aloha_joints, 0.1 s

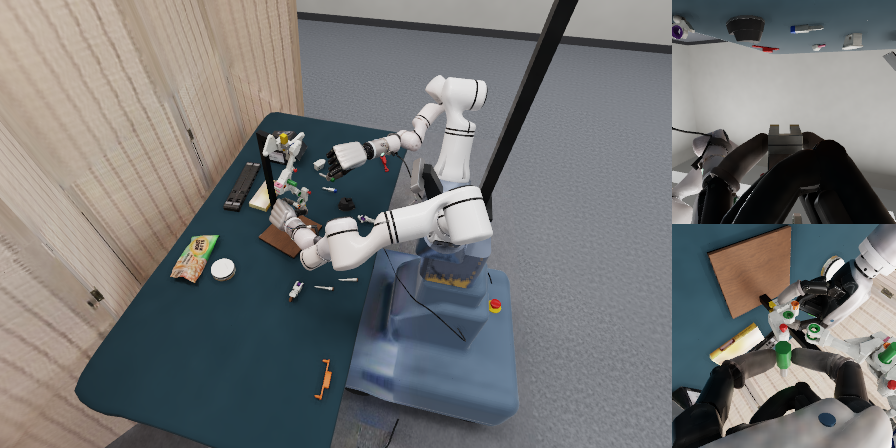R joints 11 -91 37 -110 -123 37 -48, 361 -55 244, 65 30 -70, 28 76 59, 12, tips 14 97 113, 5 113 148, -8 77 94, -25 82 78, -43 76 77. L joints -67 -91 -2 -65 75 42 -49, 455 -13 138, -35 -92 -20, 93 -36 1, 23, tips 18 95 115, 44 116 141, 34 76 79, 51 74 70, 61 81 51. Camera 133 785 1053, 15 -63 -76, -97 -24 0
[-1.178, -1.591, -0.031, -1.132, 1.313, 0.737, -0.858, 0.23, 0.018, 0.095, 0.115, 0.044, 0.116, 0.141, 0.034, 0.076, 0.079, 0.051, 0.074, 0.070, 0.061, 0.081, 0.051, 0.200, -1.590, 0.642, -1.923, -2.146, 0.640, -0.835, 0.11, 0.014, 0.097, 0.113, 0.005, 0.113, 0.148, -0.008, 0.077, 0.094, -0.025, 0.082, 0.078, -0.043, 0.076, 0.077]

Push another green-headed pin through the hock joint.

[-1.187, -1.545, -0.043, -1.182, 1.294, 0.719, -0.862, 0.00, 0.018, 0.095, 0.116, 0.044, 0.116, 0.141, 0.034, 0.076, 0.079, 0.051, 0.074, 0.070, 0.061, 0.081, 0.051, 0.199, -1.590, 0.642, -1.923, -2.146, 0.640, -0.835, 0.00, 0.014, 0.097, 0.113, 0.005, 0.113, 0.148, -0.008, 0.077, 0.094, -0.025, 0.082, 0.078, -0.043, 0.076, 0.077]
